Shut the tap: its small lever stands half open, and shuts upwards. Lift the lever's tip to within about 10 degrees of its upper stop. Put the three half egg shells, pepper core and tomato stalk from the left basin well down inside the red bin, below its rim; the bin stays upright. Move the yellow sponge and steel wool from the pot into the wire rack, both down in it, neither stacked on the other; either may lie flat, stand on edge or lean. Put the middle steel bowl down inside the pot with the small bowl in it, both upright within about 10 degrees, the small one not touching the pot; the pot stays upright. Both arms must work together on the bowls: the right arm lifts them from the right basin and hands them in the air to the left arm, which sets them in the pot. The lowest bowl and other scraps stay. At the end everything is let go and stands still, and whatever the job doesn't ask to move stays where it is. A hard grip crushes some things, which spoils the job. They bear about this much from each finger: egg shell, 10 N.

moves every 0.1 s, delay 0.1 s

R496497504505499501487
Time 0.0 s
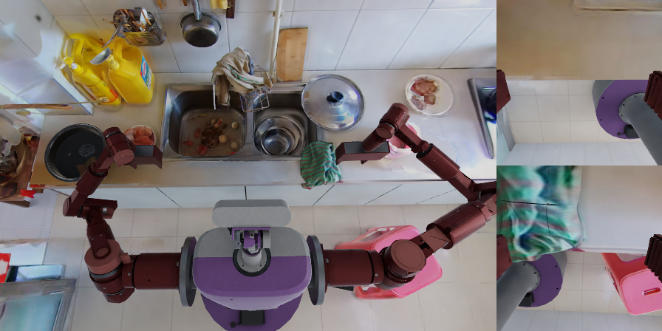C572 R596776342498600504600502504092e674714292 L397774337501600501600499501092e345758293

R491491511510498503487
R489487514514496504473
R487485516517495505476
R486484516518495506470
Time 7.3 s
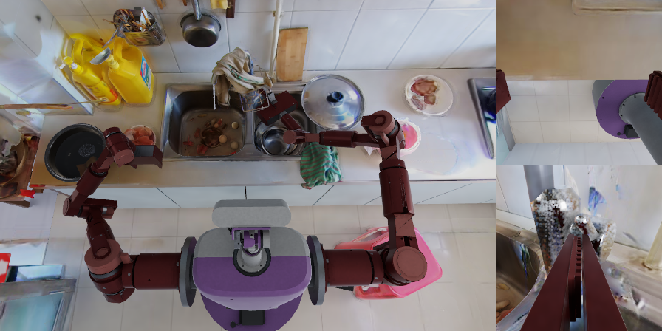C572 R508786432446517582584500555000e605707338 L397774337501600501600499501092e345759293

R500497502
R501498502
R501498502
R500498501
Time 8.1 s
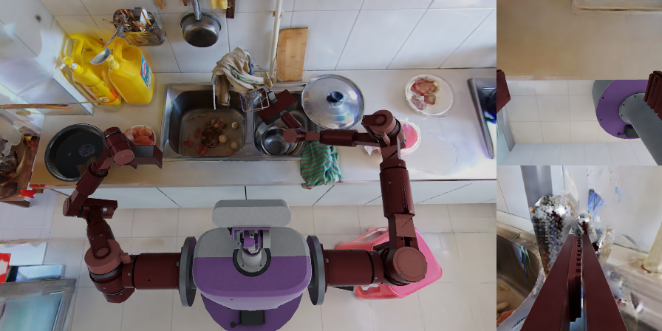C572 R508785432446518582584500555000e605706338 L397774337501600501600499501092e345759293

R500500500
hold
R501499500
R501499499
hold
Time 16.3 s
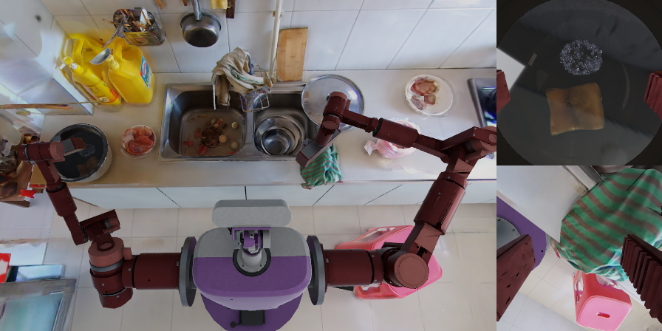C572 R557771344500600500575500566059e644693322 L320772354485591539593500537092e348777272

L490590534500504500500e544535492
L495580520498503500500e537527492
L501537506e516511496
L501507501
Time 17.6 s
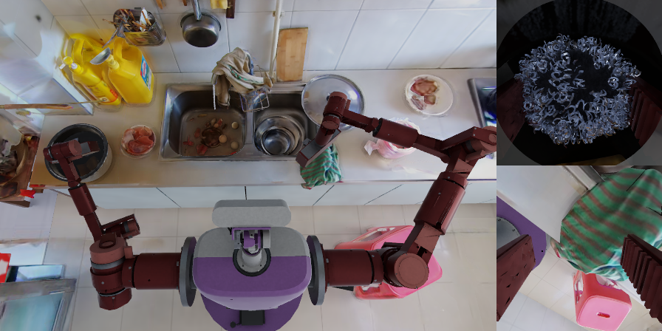C572 R557771344500600500575500566059e644693322 L317803364487591539595500532054e361788269

L500500500500500500460
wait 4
L501488495
L503476489
L505463484
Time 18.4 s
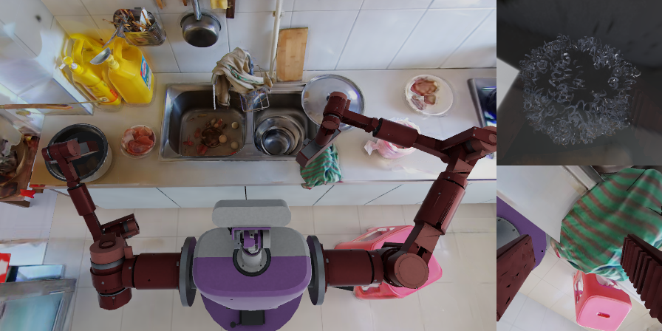C572 R557771344500600500575500566059e644693322 L318799362487591539595500532054e360787270

L506455480
L508452480
L509453480
L519458481504502501490
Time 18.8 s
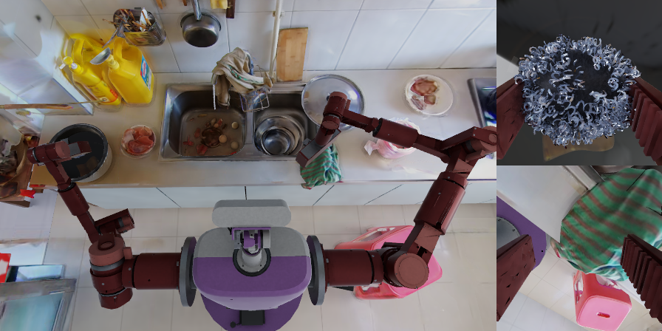C572 R557771344500600500575500566059e644693322 L320783355487591539595500533054e357783274

L528462481507503502490
L527472485506502502490e495499495
L524480489505502501490e492498492
L512490493502502501490
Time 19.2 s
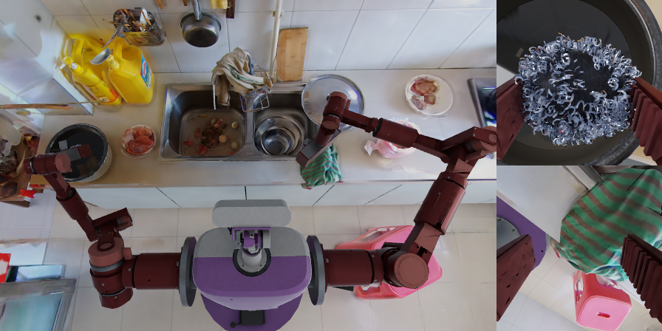C572 R557771344500600500575500566059e644693322 L332765347486587548595499530054e356781276

L502498499
hold
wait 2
L504500503e501500502
L515500513500501498490e505499508
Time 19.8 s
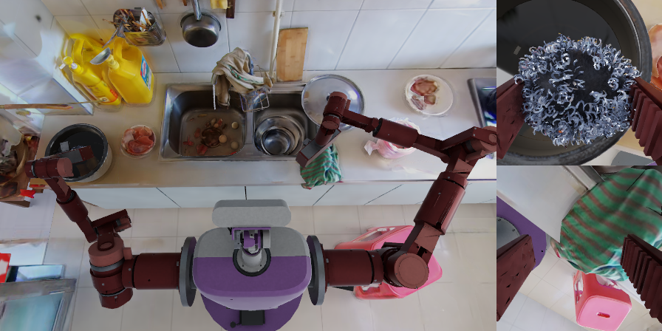C572 R557771344500600500575500566059e644693322 L334764346486586548596499529054e355781275

L530500525501503496490e510498516
L546499536501505495490e515496524
L562497544501505494490e519493531
L576493549500506493490e523489537
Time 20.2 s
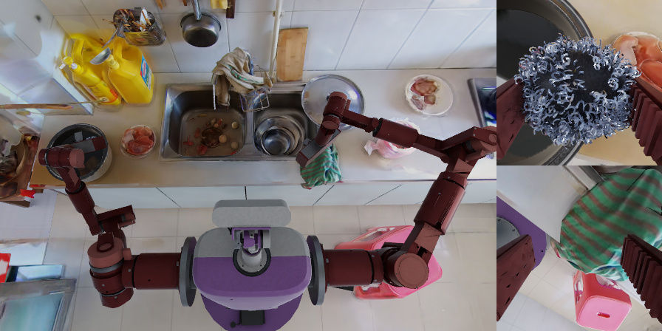C572 R557771344500600500575500566059e644693322 L349764359493587549597493525054e360779283

L589489550500507493490e527484542
L600484548500508494490e531480544
L610481543500508496490e536475546
L616478535500507497490e539469546
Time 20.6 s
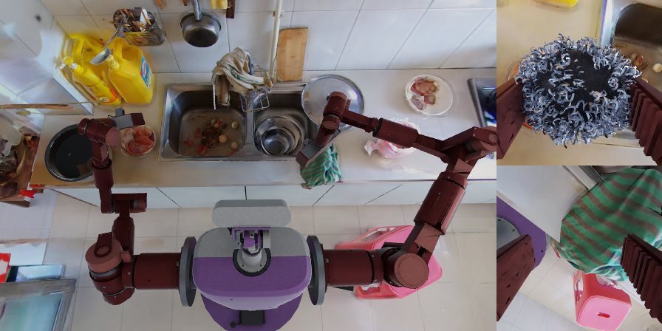C572 R557771344500600500575500566059e644693322 L389759380507587549598484515054e371772301

L619476525500506499490e541464544
L619476515501505501490e544459542
L614478506501504503490e546455537
L607481498502502505490e547452532
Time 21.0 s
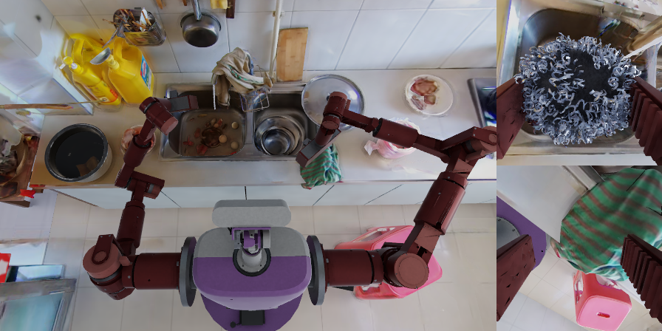C572 R557771344500600500575500566059e644693322 L439750391511587548598483508054e389756319

L597484493504501506490e546451526
L585488489505499507490e545451519
L574492488506497507490e544452514
L562494489507496507490e541455508
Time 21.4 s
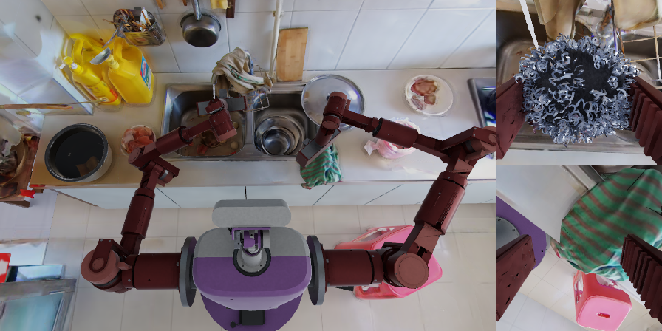C572 R557771344500600500575500566059e644693322 L480745388503585553599491509054e408736330

L550495490508495506490e537459504
L540497492509495505490e533465500
L530498495508495505490e528470498
L522498497507496504490e523476497
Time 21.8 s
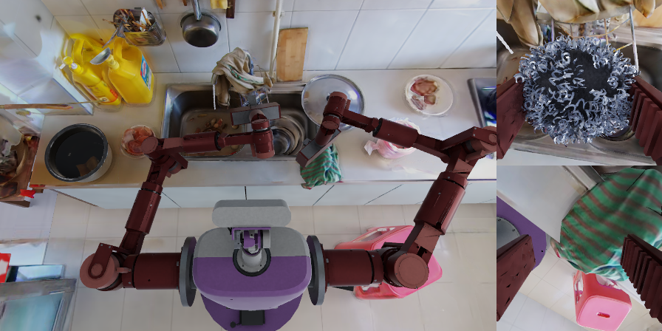C572 R557771344500600500575500566059e644693322 L500744385491578562599498517054e423720332

L515497498505497502490e516483497
L508498499503498501490e509490498
L503499500e503496499
hold
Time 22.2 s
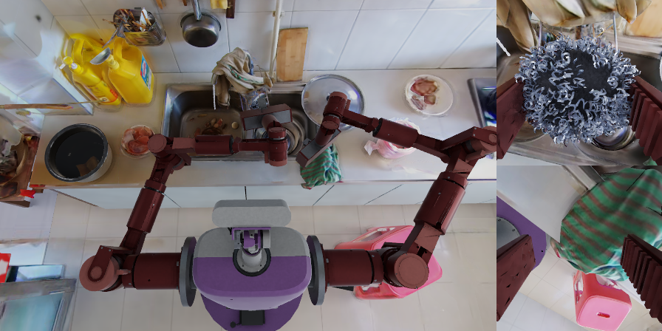C572 R557771344500600500575500566059e644693322 L506743384486574566598500521054e429713332

hold
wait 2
L500507508e498503500
L499524528e495510501
L494541548e492517501
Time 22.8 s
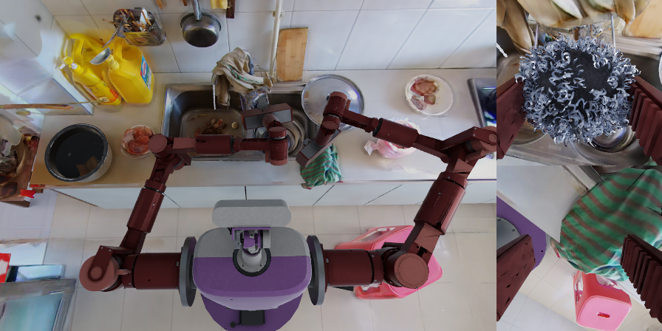C572 R557771344500600500575500566059e644693322 L506745387486573567598500521054e429714331

L488549558e490521500
L485546553e491520500
L488531534e494513500
L494513513e497505500
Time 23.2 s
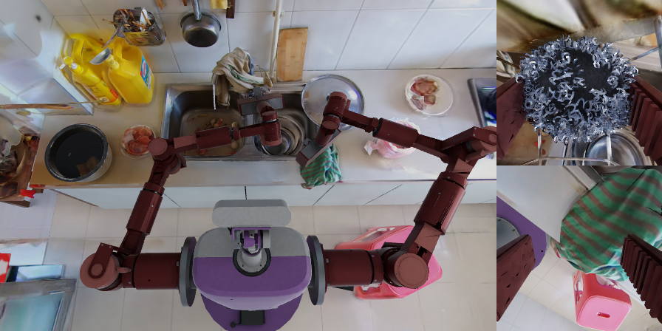C572 R557771344500600500575500566059e644693322 L501764409486574566598500521054e426721331

L498503502
hold
hold
hold
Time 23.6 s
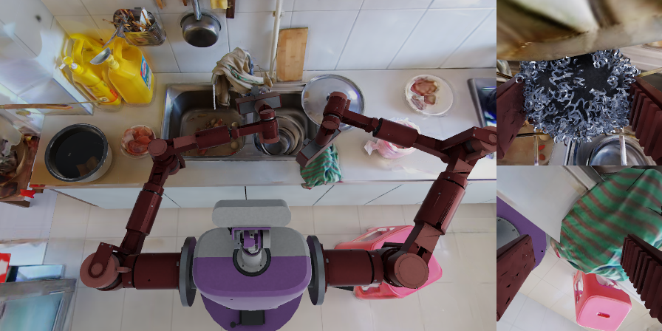C572 R557771344500600500575500566059e644693322 L500766411486574566598500521054e426722331

L500499500500500500514
L500500500500500500512
L500500500500500500505
hold
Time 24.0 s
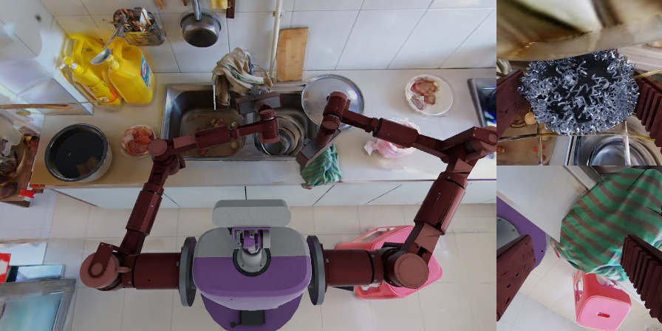C572 R557771344500600500575500566059e644693322 L500766411485574566598500521067e426722331

hold
hold
hold
L502490491
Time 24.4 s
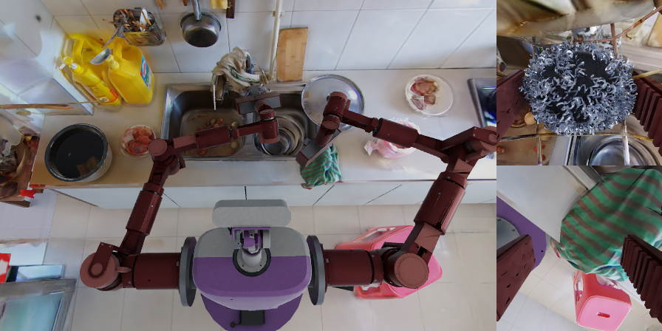C572 R557771344500600500575500566059e644693322 L500766411485574566598500521066e426722331

L504480483
L504470474
L503464466
L495464464500501500505
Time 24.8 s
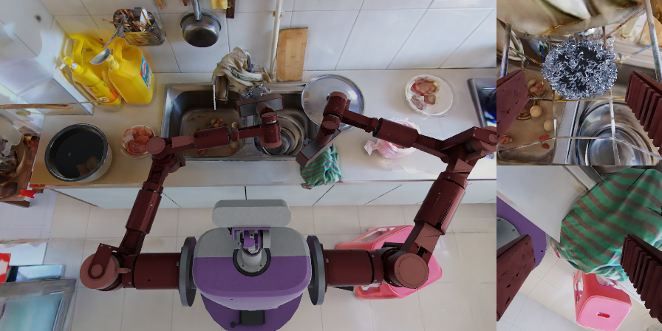C572 R557771344500600500575500566059e644693322 L501758404485573566598500521066e425719332

L488466463500501500505e485479505
L483468462500500500508e483478505
L479468464501500500507
L480470463501500500508
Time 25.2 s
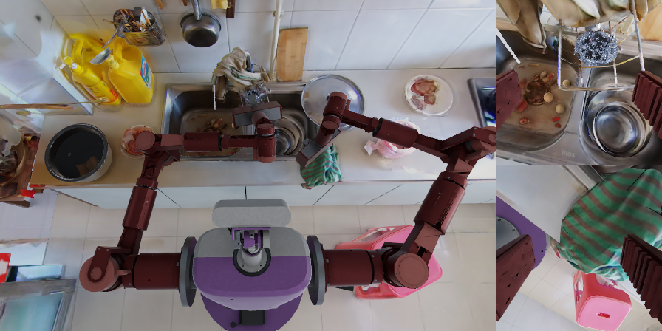C572 R557771344500600500575500566059e644693322 L497742385486574566598500520076e420711334

L480470463500500500506
L480470463500500500507
L480470463500500500506e490475500
L484475469500500500505e490470500
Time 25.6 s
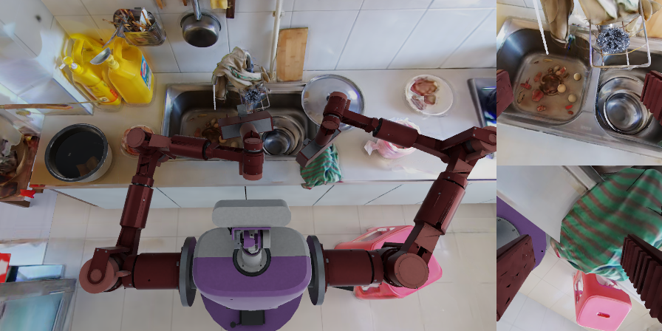C572 R557771344500600500575500566059e644693322 L488729369486574566598500521088e416706334

L487479477
L493489488
L499497497e497492499
Le498494500
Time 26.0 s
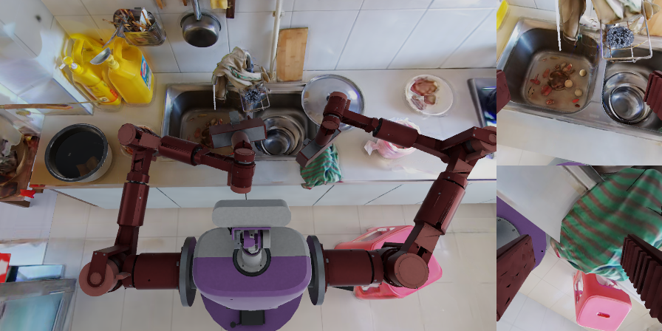C572 R557771344500600500575500566059e644693322 L484722360486573567598500520092e413698334

hold
hold
hold
L494501502500499500500e494499500
L477504506498494498500e479497501
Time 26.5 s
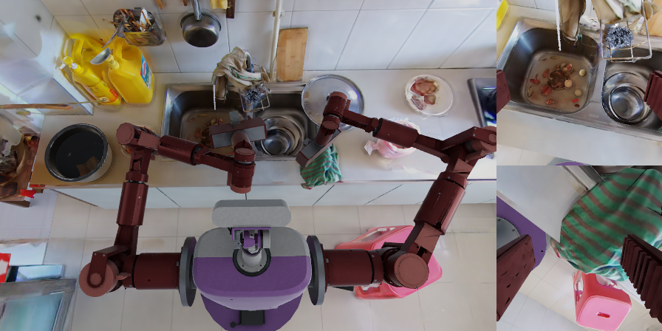C572 R557771344500600500575500566059e644693322 L484722360486573567598500520092e413697334

L456508509496488495500e459495501
L436511509495483493500e441493497
L422514505494479492500e429493492
L413517498493475491500e421494484
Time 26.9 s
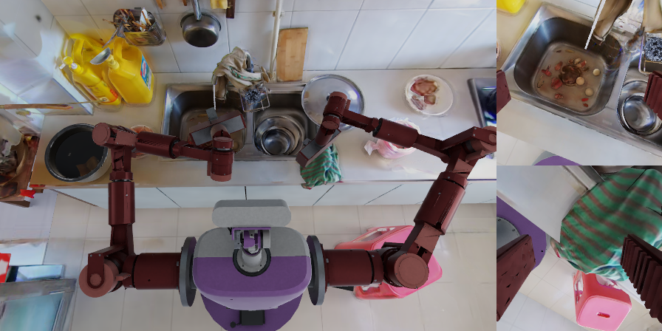C572 R557771344500600500575500566059e644693322 L462726363480579558591494541092e393695332

L410520488492473489500e417496475
L412521478492472489500e419499467
L419521471492473490500e426501462
L431520467492475491500e436503460
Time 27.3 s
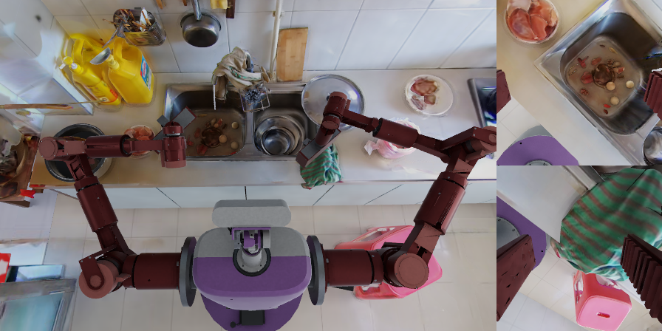C572 R557771344500600500575500566059e644693322 L425735355473588538565488575092e360694321

L446518467494478492500e449504462
L462514472495483494500e464504469
L479508482497490497500e480503482
L492502494499497499500e492501493
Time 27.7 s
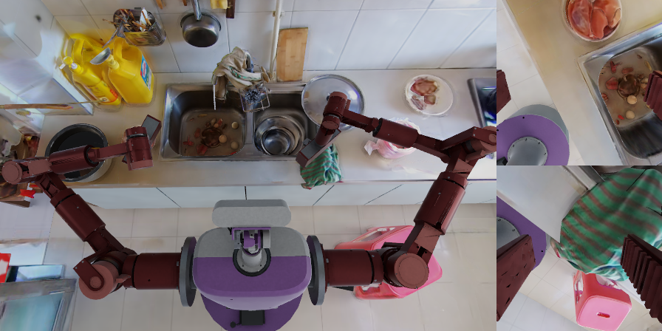C572 R557771344500600500575500566059e644693322 L404742342474594523540489591092e340695307

hold
hold
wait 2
L493501503499497499500e496500496
L473504512495489498500e486498485
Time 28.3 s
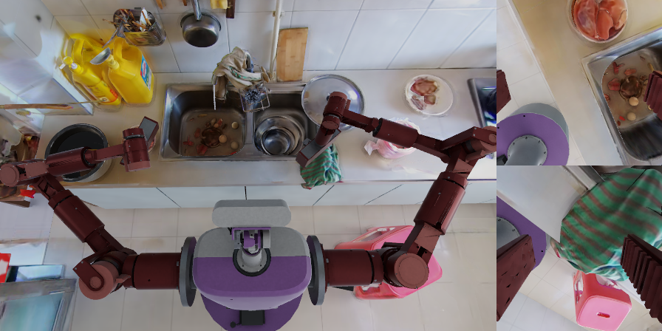C572 R557771344500600500575500566059e644693322 L403742342474594521538490592092e338695304

L446507520491479496500e475497471
L420511523490470492500e467500458
L401516519490465489500e464504449
L390523508491463486500e467508445
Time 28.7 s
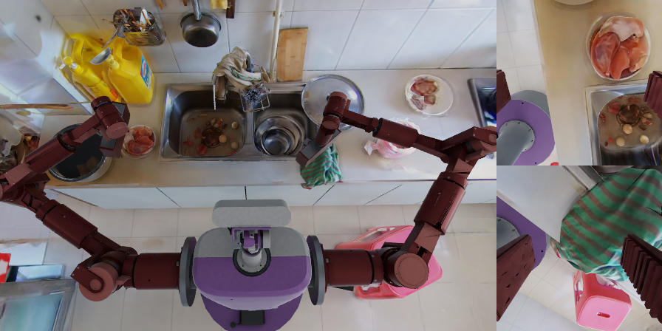C572 R557771344500600500575500566059e644693322 L376747350479598500503500600092e328695291

L388529494493464485500e471513445
L400532483494468487500e478515451
L423529478496475489500e485514463
L454519484498485493500e491510476
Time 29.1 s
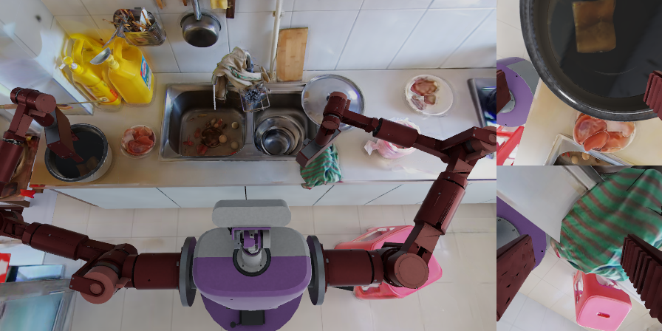C572 R557771344500600500575500566059e644693322 L331759346503599485456515589092e317700270

L483507493500494498500e497504491
L497501499
hold
hold
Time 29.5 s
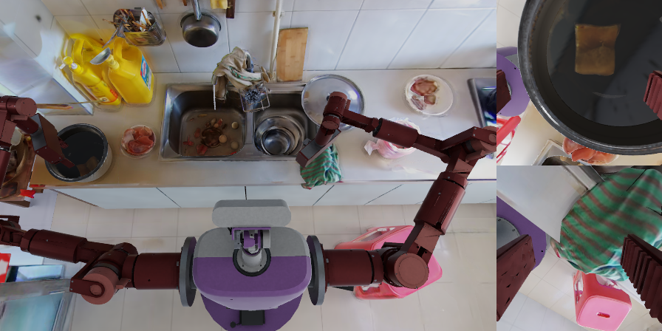C572 R557771344500600500575500566059e644693322 L324762343509599485449517585092e315702265

hold
L501511503e500501502
L503541509e501505505
L505571512e502510507
L506586507500501501500e502514508
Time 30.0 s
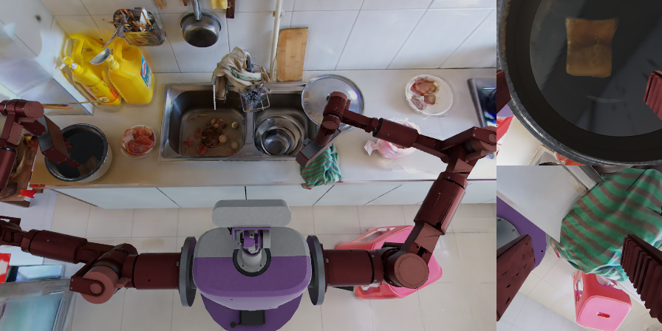C572 R557771344500600500575500566059e644693322 L324774346509599486449516584092e315703266

L506581500e501513506
L504554496e501509503
L501521497e500504501
L500504499
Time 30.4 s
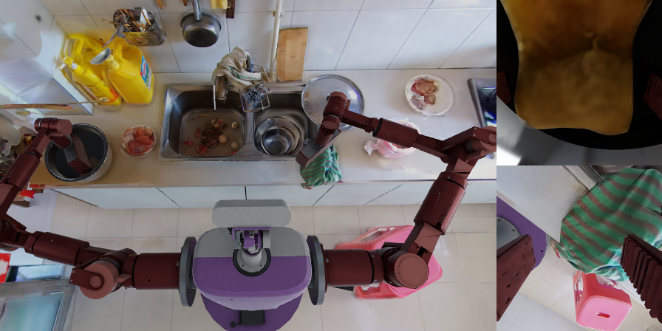C572 R557771344500600500575500566059e644693322 L326801346508599486449516584092e316708268

hold
hold
hold
L500500500501500500460
L500500500501500500460
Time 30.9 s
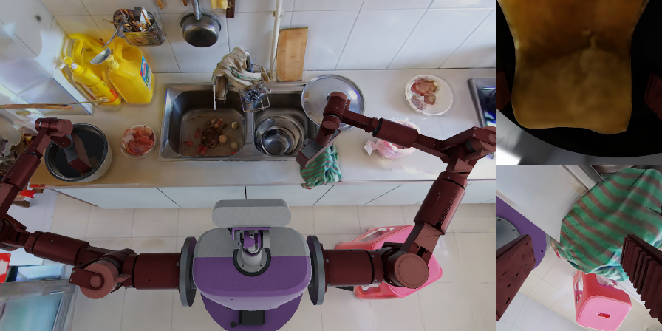C572 R557771344500600500575500566059e644693322 L326802347508599486449516585081e316708269

L500500500500500500460
L500500499500500500460
L500500500500500500460
L500500500500500500460
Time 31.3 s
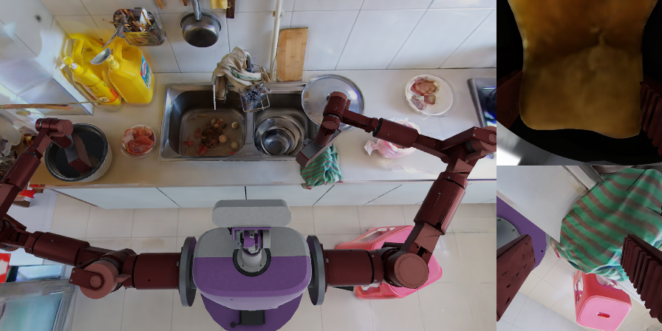C572 R557771344500600500575500566059e644693322 L327802347508599487450515585065e316708268

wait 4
L500487500
L500474500
L500460501
L500451501
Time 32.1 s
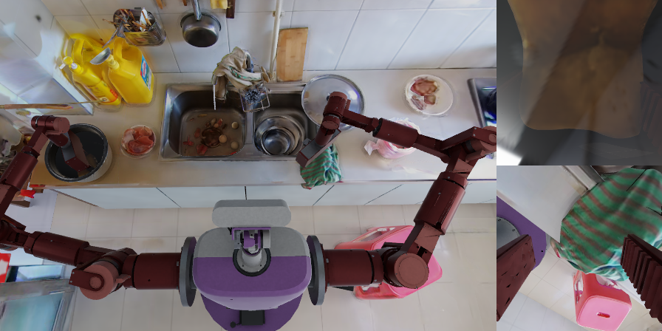C572 R557771344500600500575500566059e644693322 L326794346508599486450516585065e316707268

L501448501
L501447500500501500490
L505454493500508502490
L509461487500513504490
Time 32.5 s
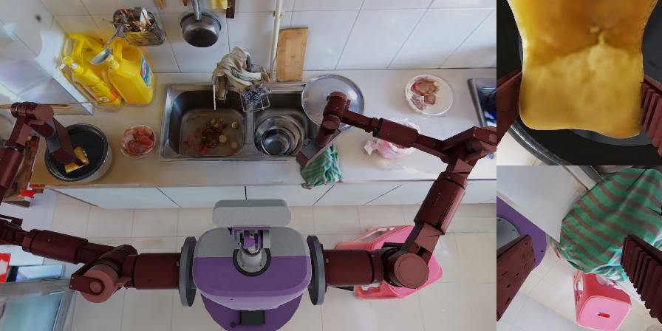C572 R557771344500600500575500566059e644693322 L326775346507599486450516585065e315704267

L511472484499515504490
L511481482499516505490
L512483482499517505490
L512483482499517505490
